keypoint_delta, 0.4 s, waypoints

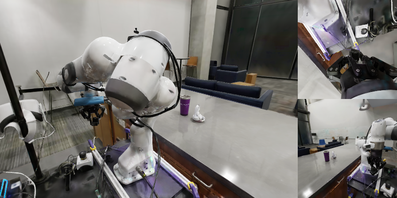R -321 400 736, 0 100 1, -98 0 -22, 36. Camera 618, -1 34 94, 100 2 0

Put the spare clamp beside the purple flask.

R590488649467501485535501512
